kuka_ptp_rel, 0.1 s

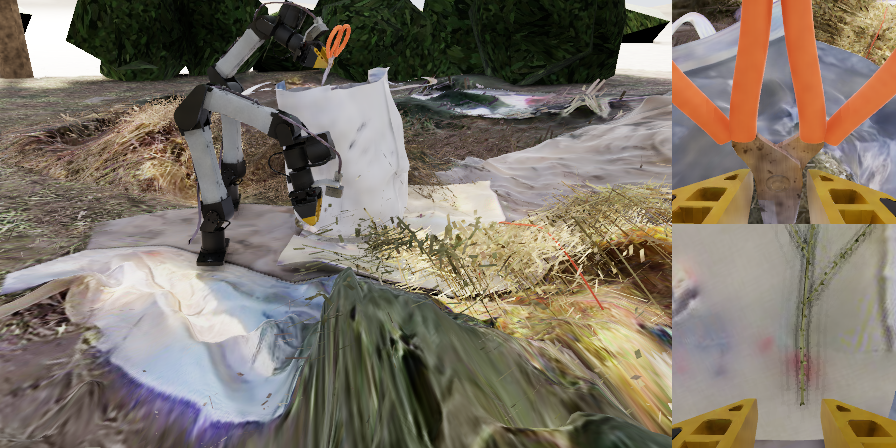R joints -17 77 58 -55 -1 -3, 268 -334 132, 27 -7 -96, -23 -97 0, 31. L joints -21 89 133 -72 11 9, 325 96 494, 74 -49 -45, -58 -82 -5, 26. Camera 210 -1986 628, 7 95 -29, 100 -7 1

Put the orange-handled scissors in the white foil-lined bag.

R: PTP_REL {A1 0.00, A2 0.14, A3 -0.31, A4 0.47, A5 0.00, A6 0.00}
R: GRIP(28.5)
L: PTP_REL {A1 -0.22, A2 0.17, A3 -0.31, A4 0.12, A5 0.25, A6 -0.29}
L: GRIP(0.0)
